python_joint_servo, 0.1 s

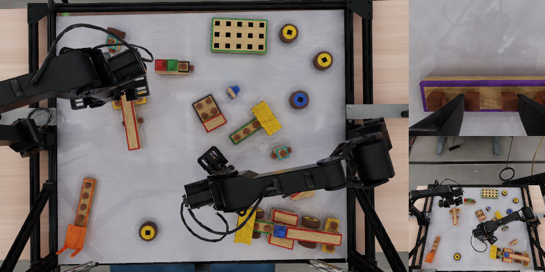R joints 15 123 92 -59 0 -25, -106 -70 30, 0 0 -100, 76 65 0, 45. L joints 24 92 71 -70 0 -77, 108 207 110, -1 0 -100, -18 98 1, 45. Camera 0 -11 858, 0 0 -100, -1 -100 0
right.servo_j([0.270, 2.139, 1.601, -1.032, 0.005, -0.432])
right.gripper.move(0.045)
left.servo_j([0.424, 1.609, 1.232, -1.218, 0.004, -1.337])
left.gripper.move(0.045)

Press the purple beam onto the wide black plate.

right.servo_j([0.270, 2.139, 1.602, -1.032, 0.005, -0.432])
right.gripper.move(0.000)
